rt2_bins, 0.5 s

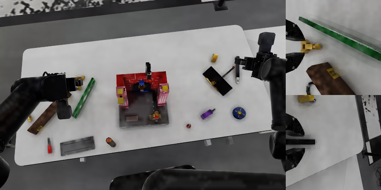R 548 -513 62, 55 -18 -81, -31 -95 0, 24. L 585 292 64, 48 -6 -88, 11 99 0, 24. Camera 141 58 925, 35 -7 -93, -19 -98 0

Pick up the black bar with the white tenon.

0 134 127 109 128 128 128 194 128 128 128 128 128 128 193
